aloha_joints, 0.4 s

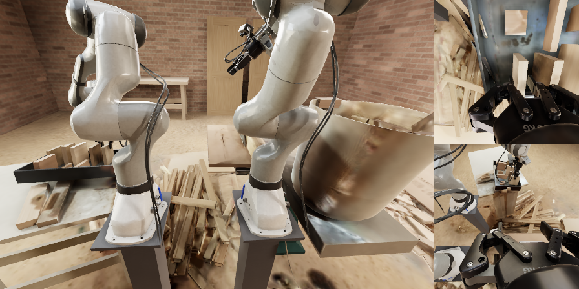R joints -12 -33 -2 -135 43 89 73, 368 -129 445, 0 71 -71, 100 0 0, 80. L joints 9 25 25 -125 -8 139 36, 425 523 41, -18 -1 -98, -6 100 0, 35. Camera -531 2 533, 89 -8 -45, -8 -100 3
[0.150, 0.443, 0.431, -2.182, -0.144, 2.421, 0.630, 0.40, -0.208, -0.569, -0.028, -2.348, 0.751, 1.557, 1.277, 0.91]

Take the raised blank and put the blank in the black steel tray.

[0.117, 0.311, 0.466, -2.136, -0.064, 2.252, 0.577, 0.89, -0.208, -0.569, -0.028, -2.348, 0.751, 1.557, 1.277, 0.91]
